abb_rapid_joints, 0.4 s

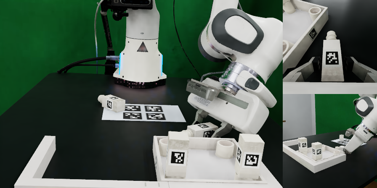R joints 55 36 -32 -134 -53 153 10, 447 107 20, 23 -59 -77, -93 -37 1, 46. Camera 1087 -109 289, -95 10 -28, 9 99 5
MoveAbsJ [54.6,36.3,-31.6,-134.3,-52.5,153.2,10.2], vmax, fine, tool0;
g_MoveTo 46.2;

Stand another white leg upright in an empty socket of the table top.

MoveAbsJ [58.2,38.4,-33.0,-133.1,-53.6,149.4,13.8], vmax, fine, tool0;
g_MoveTo 46.9;
